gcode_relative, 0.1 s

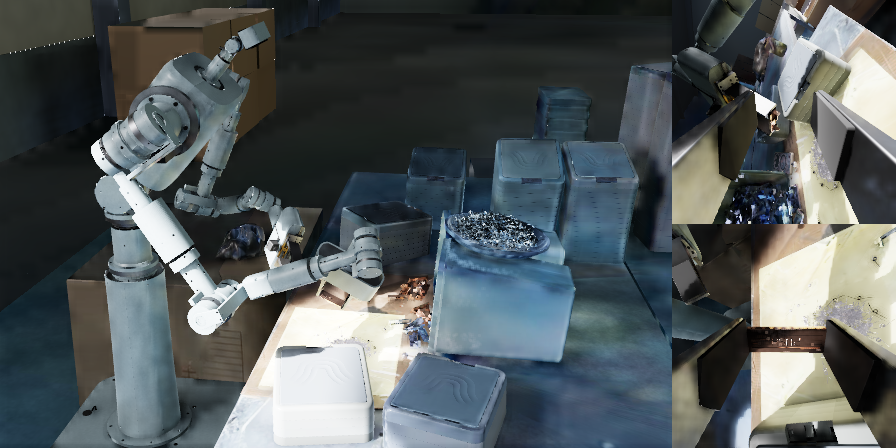R 402 -228 169, -29 60 -74, 89 -11 -44, 59. L 293 -141 195, 33 -91 -24, -44 7 -90, 43. Camera 570 -1774 921, -10 93 -34, 99 10 0

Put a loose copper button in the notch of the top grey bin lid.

T1 G91 G1 X-3.2 Y-16.4 Z-4.3 A-5.6 B-3.7 C4.0 S48.4
T2 G91 G1 X-9.9 Y-24.2 Z-3.2 A3.5 B-3.5 C0.7 S43.6
